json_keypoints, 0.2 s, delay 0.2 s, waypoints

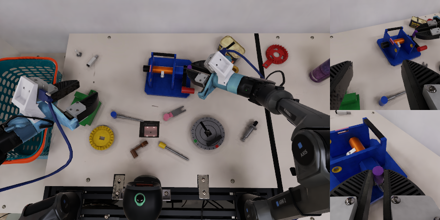R 438 -112 79, 53 71 -47, 81 -58 4, 14. L 309 199 193, 70 -56 -44, -54 -82 19, 67. Camera 109 -27 685, 29 1 -96, 1 -100 -1
{"right": {"points": [374.3, -197.4, 134.9, 423.8, -102.6, 77.9, 451.7, -122.4, 79.4]}, "left": {"points": [225.1, 266.9, 245.7, 285.7, 163.6, 201.7, 332.6, 234.7, 184.9]}}

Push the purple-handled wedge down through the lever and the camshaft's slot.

{"right": {"points": [372.8, -194.7, 126.5, 427.9, -104.7, 68.5, 444.2, -116.2, 69.5]}, "left": {"points": [225.2, 265.7, 245.5, 285.8, 162.5, 201.2, 332.5, 234.3, 183.9]}}
